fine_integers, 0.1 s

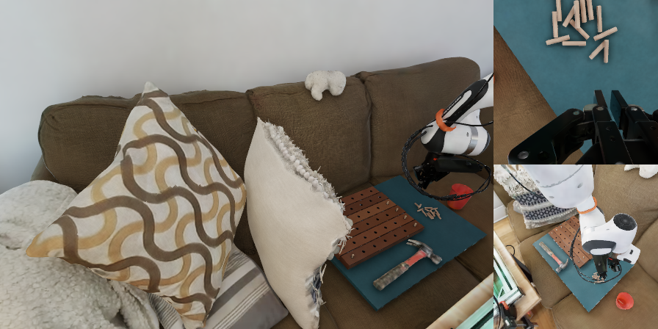R 504 -312 126, 2 1 -100, 42 91 1, 13. Camera 1 733 880, 70 -37 -60, -43 -90 5
50430,-31167,12562,6801,30519,138,1316

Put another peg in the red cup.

50078,-30159,13370,5780,30861,-28,1296
